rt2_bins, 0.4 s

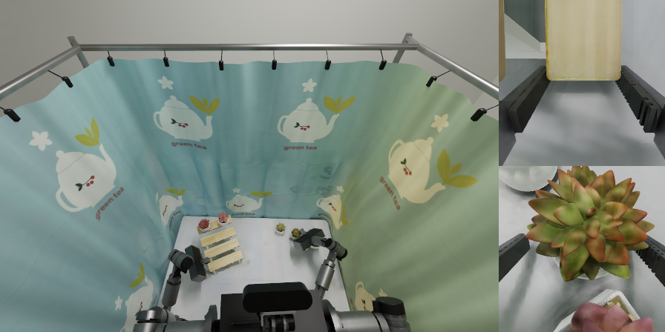R 496 -246 32, 52 29 -80, 47 -88 -1, 79. L 332 272 41, 12 -35 -93, -94 -35 1, 51. Camera -73 70 1250, 70 -3 -72, -5 -100 0

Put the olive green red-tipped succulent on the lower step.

0 130 129 126 128 128 128 33 128 128 128 128 128 128 143
